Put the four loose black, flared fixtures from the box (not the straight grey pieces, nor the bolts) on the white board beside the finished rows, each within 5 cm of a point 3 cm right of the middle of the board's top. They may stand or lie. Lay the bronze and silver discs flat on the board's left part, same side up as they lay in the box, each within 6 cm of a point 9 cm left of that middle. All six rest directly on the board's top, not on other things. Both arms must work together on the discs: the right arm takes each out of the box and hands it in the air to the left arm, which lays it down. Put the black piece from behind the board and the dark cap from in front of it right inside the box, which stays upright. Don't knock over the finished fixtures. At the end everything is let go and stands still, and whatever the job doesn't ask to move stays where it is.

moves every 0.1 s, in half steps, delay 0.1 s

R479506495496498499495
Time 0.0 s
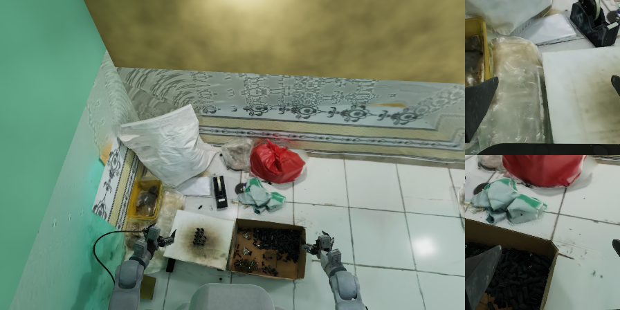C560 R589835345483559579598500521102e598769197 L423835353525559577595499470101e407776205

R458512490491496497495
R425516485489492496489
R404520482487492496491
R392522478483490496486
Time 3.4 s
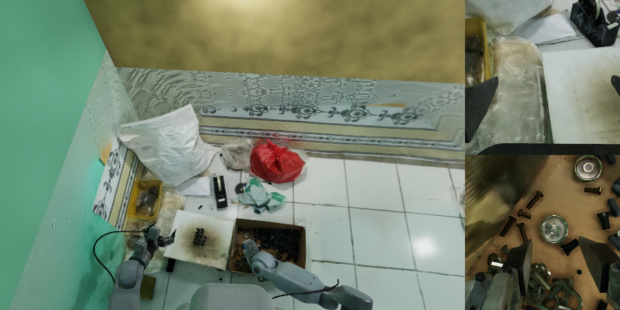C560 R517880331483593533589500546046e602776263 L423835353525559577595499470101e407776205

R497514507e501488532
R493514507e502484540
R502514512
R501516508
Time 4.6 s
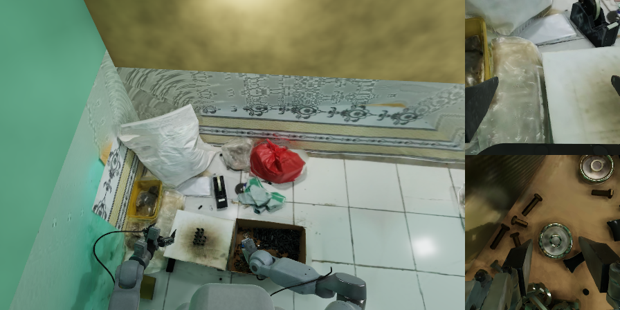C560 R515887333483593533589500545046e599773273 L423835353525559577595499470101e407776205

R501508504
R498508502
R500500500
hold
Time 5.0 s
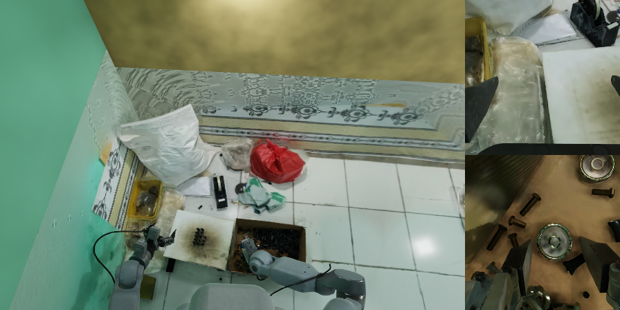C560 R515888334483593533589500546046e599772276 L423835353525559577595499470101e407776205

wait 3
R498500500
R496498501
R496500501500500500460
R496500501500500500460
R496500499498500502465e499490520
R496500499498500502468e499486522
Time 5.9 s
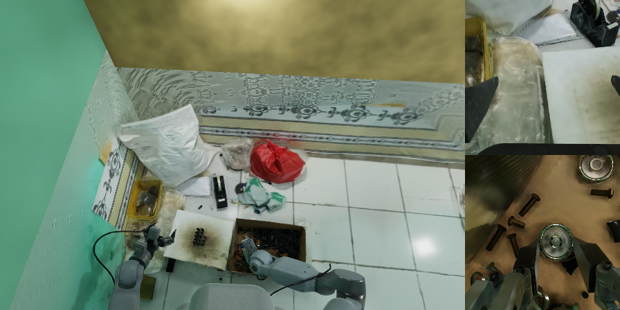C560 R515888334483593533589500546032e599772276 L423835353525559577595499470101e407776205

R500500500500500500468
R500500502502500498468
R500488502
R498476500
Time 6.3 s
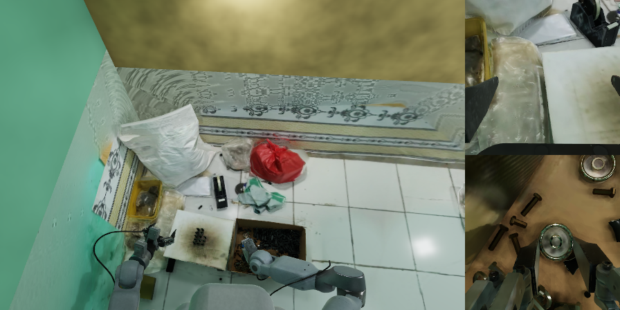C560 R515888334483593533589500546032e600770278 L423835353525559577595499470101e407776205

R503450491e527474508
R510430484e541464502
R502450490
R491482493
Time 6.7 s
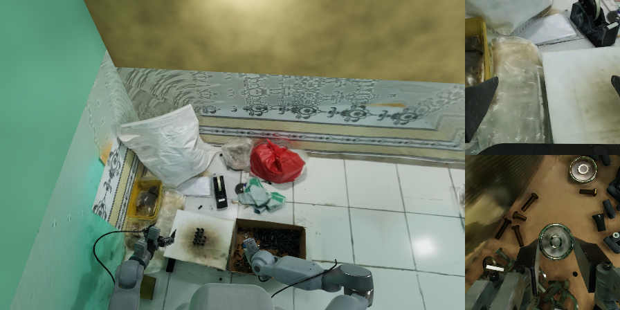C560 R517878331483593533589500546032e604766279 L423835353525559577595499470101e407776205

R496496501
hold
hold
R498474502 L516502485504506497500
R498450502 L534502469505510495500
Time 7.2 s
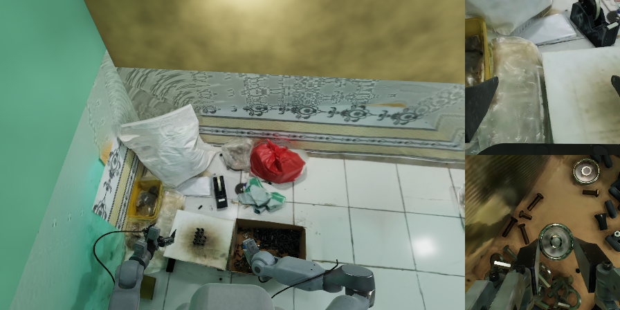C560 R517876330484593533589499546032e606764279 L424834353527557578595499468101e407775204

R493424507 L556510453507516493489
R491410505 L575510450513522492489
R473408508e512466527 L591514446515526490482
R459412510e498470541 L599518443514528488488
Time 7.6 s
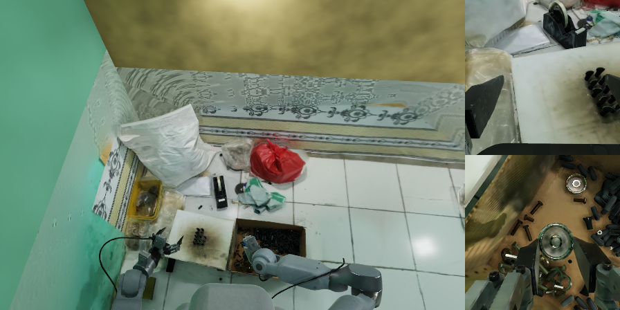C560 R516863331484593532589499545032e608761280 L436835345539549578590498456091e407772200

R435424514 L603518442514530488483
R419436514 L603520442516532487488
R409444516 L597518445516530487484
R412448519e439494564 L591518448512526488490
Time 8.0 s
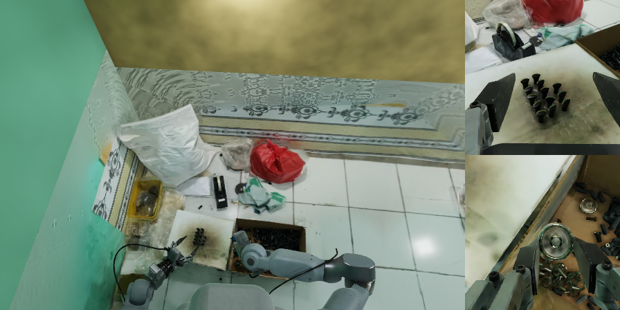C560 R504849333484593533589499546032e603759288 L457837334560535572577497437071e408771198

R446470514e462478554 L594516456513526490486
R486488512 L599514461515526490490
R505504503 L590514482511520490490
Re501478518 L579518500507514493495
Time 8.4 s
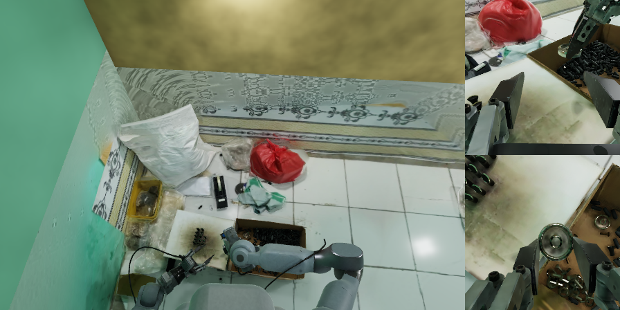C560 R495844335483593533589500546032e596757297 L479839325576522561563499422055e412776202

Re500472524 L566514520504506497500
R499498504 L555514530
L532506522
L509502509
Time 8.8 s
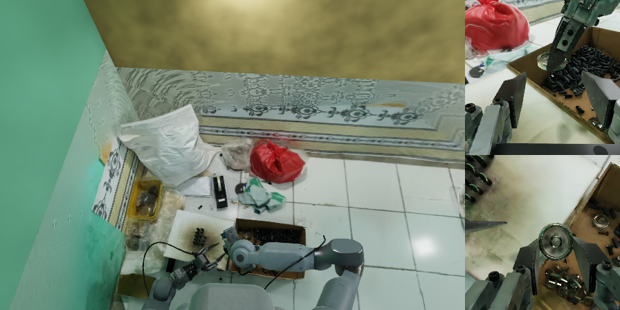C560 R496844335484593533589499546032e596755299 L489841329578520560561500421053e416781206

hold
hold
hold
hold
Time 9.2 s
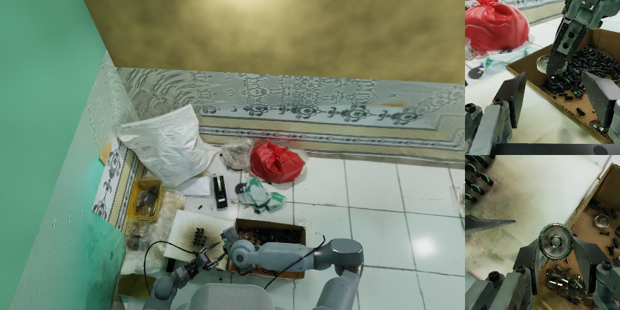C560 R495844335483593533589500546032e596755299 L489842329578520560561500421053e417782207

hold
L511504508
L521508517
L528506522
L528508522
L525506518e496510525
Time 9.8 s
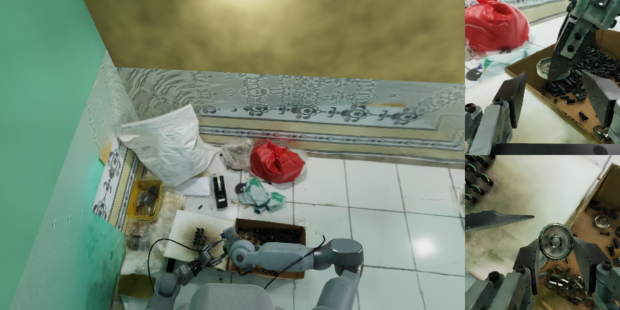C560 R495844335483593533589500546032e596755299 L493843333578520560561500421053e418784210

L520504513e489506524
L511504506500504500493
L507502503500502500493
L500502502502500500460
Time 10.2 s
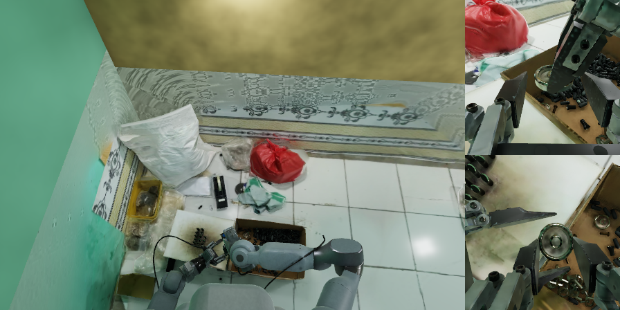C560 R495844335483593533589500546032e596755299 L497844336578520559561500420048e418785214

L502500498500500500460
L502502498500500500463
L500500500500500500465e487496506
L500500500500500500466e483496507
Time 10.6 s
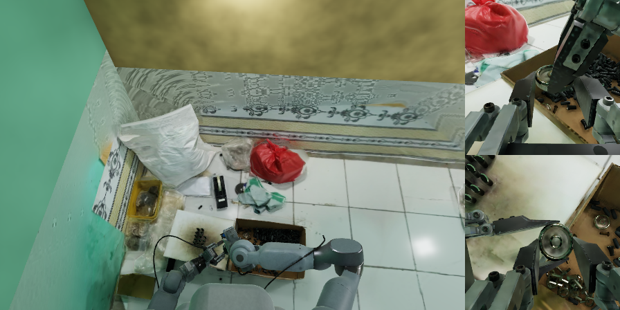C560 R496844335483593533589500546032e596755299 L497844335578519560561500421035e418785214

L500500500500502500466
hold
hold
hold
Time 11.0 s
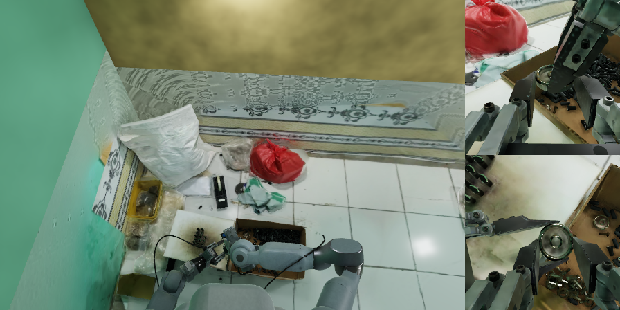C560 R496844335483593533589499546032e596755299 L497844336578519559560500420035e416785215

hold
R500500498498498502514
R500500498498498502514
R500500500500500500512
R505500503e496482517
R507476495e507470517 L500504500
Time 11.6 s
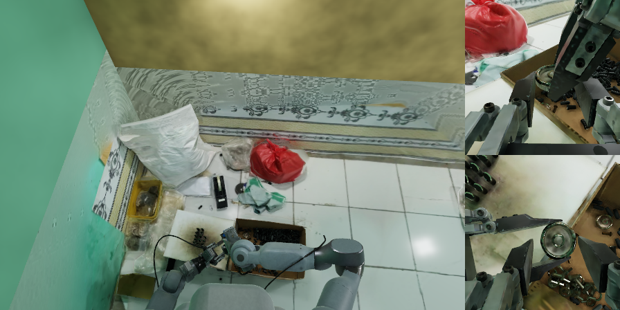C560 R495844334482593532589501546045e597753299 L497844336578520559560500420035e416785215

R512452488 L500508500
R522470499502502500500 L477508506498496502490
R528496514502506500500 L454504515498492502490
R533512517500506500500 L433504522498490502490
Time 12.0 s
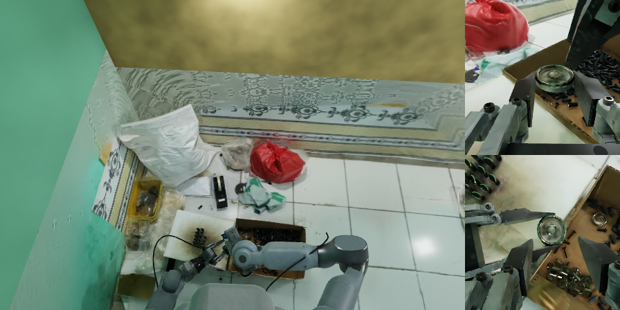C560 R497838333482593533589501546045e599749301 L494845336578520560561500421035e415785215

R529514518500506500500e514484500 L427504523496490503490
R531514520500506498500e510482502 L428506521497490505490
R531512520502506498500 L430504521497490505490
R536514521502508498500 L428504521496490503490
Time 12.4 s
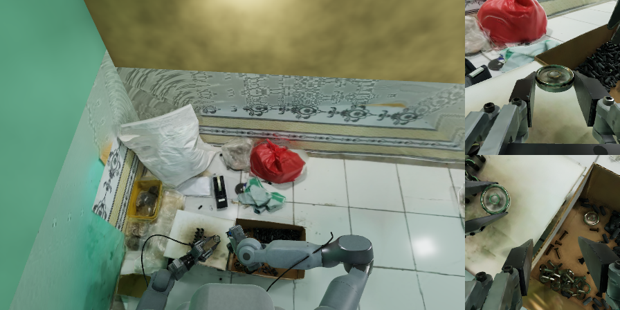C560 R502840336483593533590501543045e602747300 L481846341573523565566500425035e411783215

R535516519500508498500 L425504523496490503490
R526514514 L449506514498494502490
R529516516500506498500 L451504513498494502490
R533520519500506498500 L440504517496490503490
